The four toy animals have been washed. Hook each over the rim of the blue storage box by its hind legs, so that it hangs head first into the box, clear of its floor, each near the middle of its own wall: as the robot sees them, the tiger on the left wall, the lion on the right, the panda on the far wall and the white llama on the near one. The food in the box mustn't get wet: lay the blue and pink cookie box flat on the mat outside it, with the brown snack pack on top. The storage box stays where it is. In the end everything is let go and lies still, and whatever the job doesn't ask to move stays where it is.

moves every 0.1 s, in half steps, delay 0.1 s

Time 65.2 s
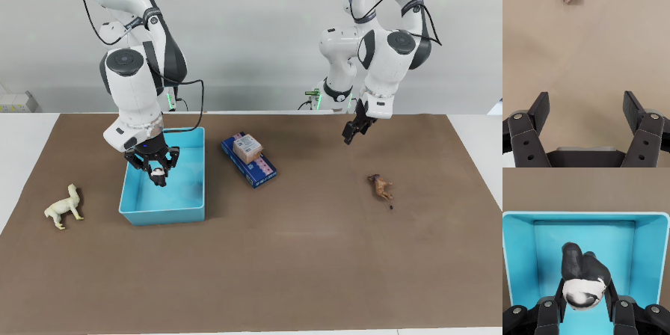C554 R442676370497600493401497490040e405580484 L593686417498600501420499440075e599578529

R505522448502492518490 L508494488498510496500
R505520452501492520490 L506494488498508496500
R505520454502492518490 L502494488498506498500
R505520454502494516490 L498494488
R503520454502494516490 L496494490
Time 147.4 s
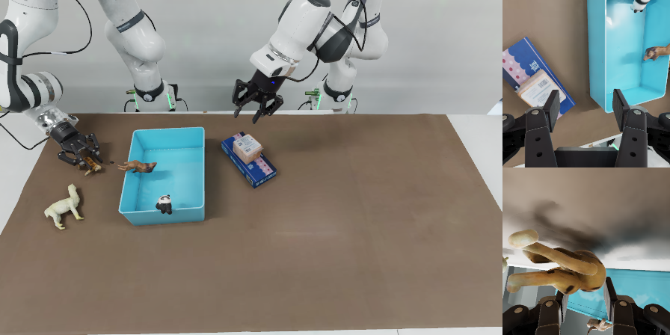C554 R375710403570547446556510582039e379581485 L501652403457589486410456495056e594577512

R492468510504498504500
R482440518508498510500
R480440519519498522500
R484448518527500535500
R496462516533500543500
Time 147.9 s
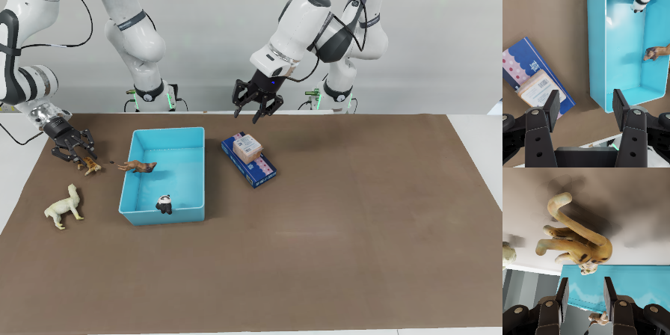C554 R371705404567553449555510583039e383579491 L501652403457589486410456495056e594577512

R512476516535500545500
R518484518537500545516
R515490520535500545516
R509492520535500545514
R506492518535500545500
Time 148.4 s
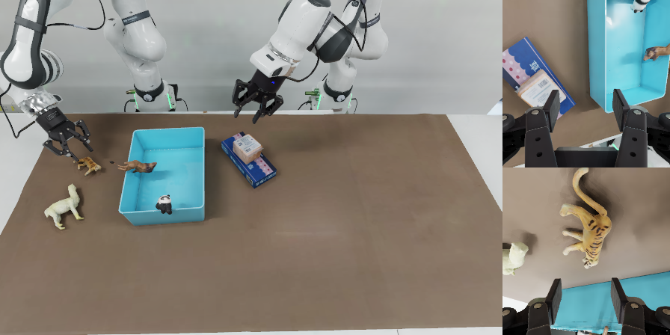C554 R370700405548579463552508585054e395576504 L501652403457589486410456495056e594577512

R506490516535500545500
R506490514533500547500
R504488512533500547500
R502488512533502547500
R496486510533502545500
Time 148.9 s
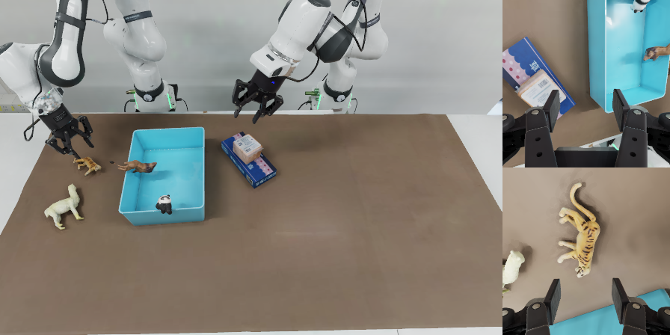C554 R370698407523596484548503588055e402576509 L501652403457589486410456495056e594577512

R494484506533502545500
R494488504523502531500
R494492502514502518500
R492496504508502508500
R490500508506502504500
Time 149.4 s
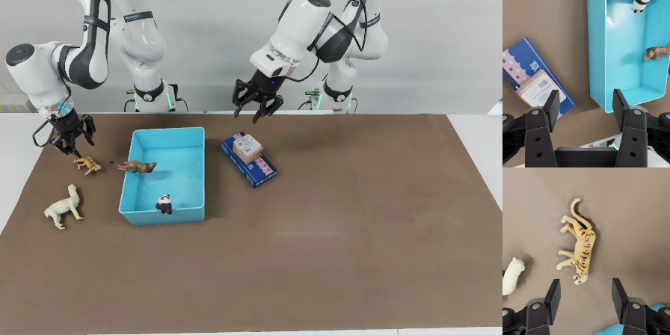C554 R371696407502600497548501588055e406576509 L501652403457589486410456495056e594577512

R492500506506502504500
R496500504506502504500
hold
hold
hold
